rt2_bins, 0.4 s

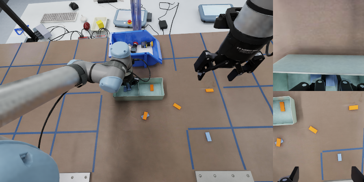R 424 -250 339, -11 0 -99, -9 -100 1, 89. L 571 62 30, 0 0 -100, -2 -100 0, 18. Camera 226 -14 696, 42 4 -91, -2 -100 -5

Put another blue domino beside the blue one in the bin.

0 128 128 128 128 128 128 0 128 128 128 128 128 128 254
